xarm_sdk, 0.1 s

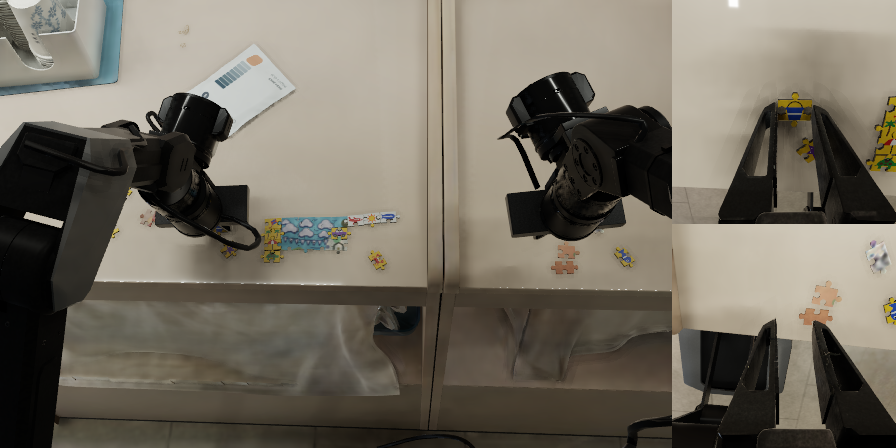R 404 -148 72, 20 3 -98, 14 -99 0, 18. L 428 238 13, 19 2 -98, 7 -100 0, 19. Camera 18 -7 862, 44 11 -89, 7 -99 -8
right.set_servo_cartesian([404.2, -147.6, 71.7, 179.9, -11.4, 8.2])
right.set_gripper_position(171)
left.set_servo_cartesian([427.9, 238.4, 13.3, -179.8, -10.9, 3.9])
left.set_gripper_position(176)

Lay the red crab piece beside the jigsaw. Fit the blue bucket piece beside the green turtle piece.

right.set_servo_cartesian([404.2, -147.6, 71.8, 179.9, -11.4, 8.2])
right.set_gripper_position(167)
left.set_servo_cartesian([429.7, 236.8, 24.1, -180.1, -11.5, 4.0])
left.set_gripper_position(134)
